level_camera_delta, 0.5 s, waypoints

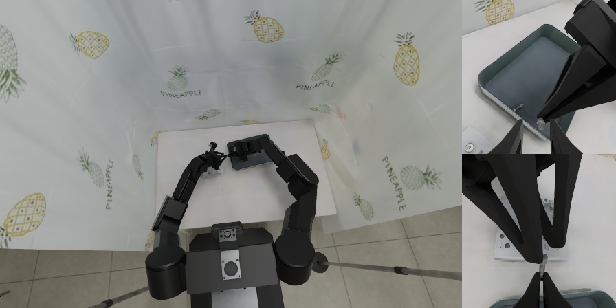R -25 1159 489, -79 62 -2, -15 -16 98, 3. L -57 1140 482, 69 51 51, 70 -30 -65, 22. Camera 1292, -1 92 40, 100 2 0

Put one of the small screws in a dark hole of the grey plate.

R504503502500501499497 L505492505501500499501
